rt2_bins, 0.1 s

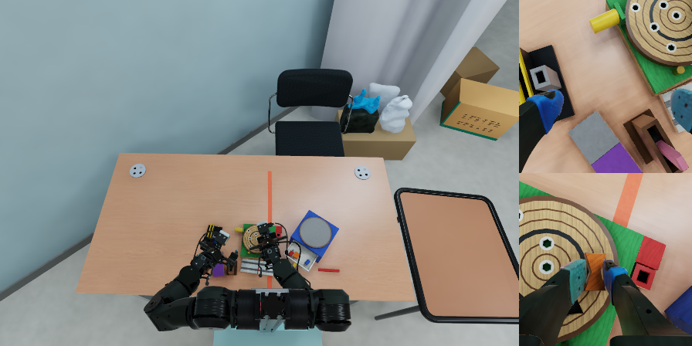R 336 5 60, 66 8 -75, 28 -95 16, 12. L 273 177 99, 56 -33 -76, -50 -87 0, 88. Camera -84 30 1320, 51 1 -86, 1 -100 0

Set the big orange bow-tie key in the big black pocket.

0 128 127 127 128 128 128 255 128 128 128 128 128 128 12
